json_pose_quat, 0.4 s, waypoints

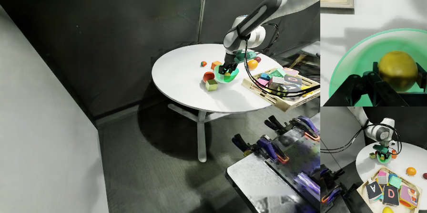R 648 -154 36, -2 2 -100, 2 100 2, 56. Camera 130 531 549, 66 -24 -71, -42 -90 -8
{"arm": {"position": [0.648, -0.154, 0.036], "rotation": [0.011, -0.010, -1.000, -0.010], "gripper": 0.056}}

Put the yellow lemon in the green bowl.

{"arm": {"position": [0.660, -0.161, 0.028], "rotation": [0.002, -0.006, -1.000, -0.002], "gripper": 0.016}}
